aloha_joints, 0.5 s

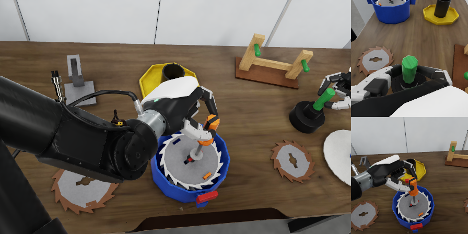R joints -38 -63 45 34 29 -19 31, 473 -388 116, -6 81 -58, 100 6 -1, 24, tips -5 120 182, -4 162 178, -14 122 115, -33 124 111, -52 127 109. L joints -85 48 -110 -43 -69 10 56, 351 -6 237, -23 -78 -58, 93 -35 10, 24, tips 9 121 179, 8 164 176, 17 124 114, 36 124 110, 55 128 108. Camera 84 181 724, 50 -20 -84, -16 -98 14
[-1.489, 0.839, -1.915, -0.745, -1.204, 0.167, 0.969, 0.23, 0.009, 0.121, 0.179, 0.008, 0.164, 0.176, 0.017, 0.124, 0.114, 0.036, 0.124, 0.110, 0.055, 0.128, 0.108, -0.662, -1.107, 0.794, 0.601, 0.505, -0.336, 0.537, 0.22, -0.005, 0.120, 0.182, -0.004, 0.162, 0.178, -0.014, 0.122, 0.115, -0.033, 0.124, 0.111, -0.052, 0.127, 0.109]

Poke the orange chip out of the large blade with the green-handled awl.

[-1.481, 0.837, -1.919, -0.743, -1.201, 0.167, 0.973, 0.00, 0.009, 0.121, 0.179, 0.008, 0.164, 0.176, 0.017, 0.124, 0.114, 0.036, 0.124, 0.110, 0.055, 0.128, 0.108, -0.652, -1.096, 0.757, 0.607, 0.498, -0.328, 0.559, 0.00, -0.005, 0.120, 0.182, -0.004, 0.162, 0.178, -0.014, 0.122, 0.115, -0.033, 0.124, 0.111, -0.052, 0.127, 0.109]
